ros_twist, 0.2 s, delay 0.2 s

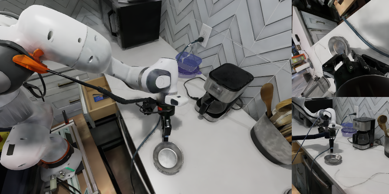R 448 -238 48, -30 -48 -83, 44 70 -56, 24. Camera 229 -419 651, 35 55 -76, 84 -54 0

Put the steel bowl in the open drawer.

twist: {linear: {x: 0.003, y: -0.001, z: -0.002}, angular: {x: 0.00, y: 0.00, z: 0.00}}
gripper: {position: 0.021}
